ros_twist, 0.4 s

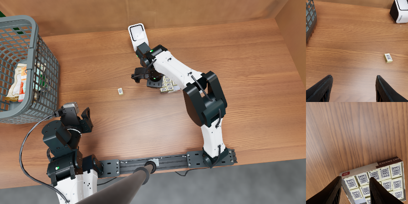R 366 -43 70, 6 0 -100, 97 -22 6, 33. L 225 267 170, 86 -2 -52, 3 -100 9, 51. Camera 20 -10 824, 32 -2 -95, -9 -100 -1

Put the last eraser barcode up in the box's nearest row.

right_twist: {linear: {x: -0.002, y: 0.146, z: -0.008}, angular: {x: 0.07, y: -0.08, z: -0.64}}
right_gripper: {position: 0.034}
left_twist: {linear: {x: -0.001, y: 0.000, z: 0.000}, angular: {x: 0.01, y: 0.00, z: 0.00}}
left_gripper: {position: 0.052}
